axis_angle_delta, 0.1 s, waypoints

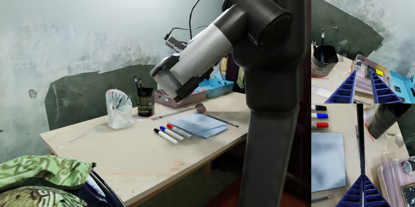R 366 -132 141, 44 46 -77, 88 -40 25, 5. L 416 -43 273, 88 -36 -32, -13 -82 56, 30. Camera -187 873 435, 58 -75 -32, -80 -60 -1

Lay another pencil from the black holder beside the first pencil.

right position: -2.6 -0.8 -1.5; rotation: -0.65 -0.10 0.75 17.6; gripper: 0.0
left position: 0.0 0.0 -0.1; rotation: 0.95 -0.05 0.31 0.2; gripper: 3.0
